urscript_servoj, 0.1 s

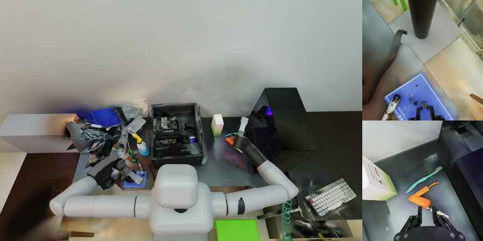R joints 48 77 -57 -109 125 25 -64, 478 -405 170, 53 -24 -81, -42 -91 0, 19. L joints -71 88 104 -115 6 -11 -62, 226 316 39, -13 -19 -97, -81 58 0, 19. Camera -120 5 1346, 53 -1 -85, -2 -100 0
servoj([0.8325, 1.3355, -0.9924, -1.8959, 2.1766, 0.4324, -1.1169]) # right
rq_move(188) # right
servoj([-1.2340, 1.5292, 1.8226, -2.0004, 0.1121, -0.1893, -1.0854]) # left
rq_move(186) # left

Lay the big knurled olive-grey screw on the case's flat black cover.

rq_move(190) # right
servoj([-1.2255, 1.5201, 1.8305, -1.9975, 0.1193, -0.1822, -1.0721]) # left
rq_move(189) # left
